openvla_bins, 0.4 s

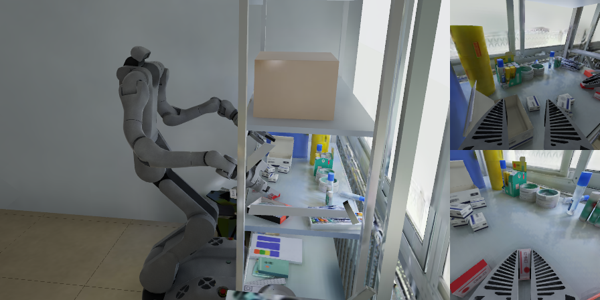R 229 195 1817, 65 39 65, 59 28 -76, 21. L 236 -46 2143, 71 58 -40, -63 27 -73, 78. Base. Camera 828, 0 -94 -34

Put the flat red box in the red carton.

124 89 114 127 128 127 0 128 128 128 128 128 128 170 128 128 128
